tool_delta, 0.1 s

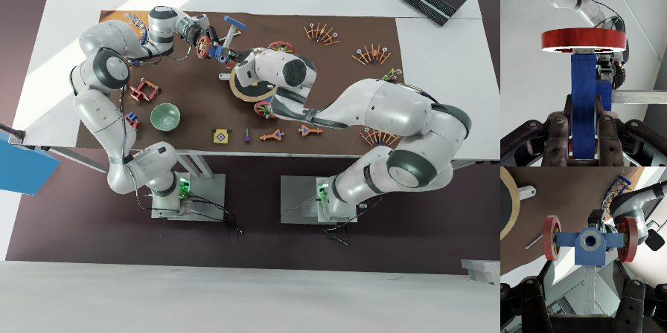R -65 788 617, -53 59 61, -79 -61 -10, 64. L -128 842 673, 63 -24 -74, 45 -66 60, 23. Camera 1142, 0 97 25, 100 0 0

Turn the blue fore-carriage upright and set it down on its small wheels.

R496507508498500502499 L500500500500500500477
